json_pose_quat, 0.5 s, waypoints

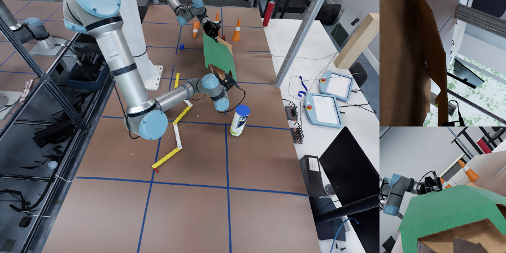R 521 -161 184, -7 98 -19, 74 -8 -67, 0. L 523 211 186, 41 -89 -21, 49 3 87, 4. Camera 421 -1128 995, -4 57 -82, 100 7 0
{"right": {"position": [0.521, -0.161, 0.184], "rotation": [0.590, -0.698, -0.333, -0.233], "gripper": 0.000}, "left": {"position": [0.523, 0.211, 0.186], "rotation": [0.630, 0.697, 0.342, -0.012], "gripper": 0.004}}

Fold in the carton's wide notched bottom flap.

{"left": {"position": [0.542, 0.233, 0.237], "rotation": [0.466, 0.675, 0.492, -0.291], "gripper": 0.000}}
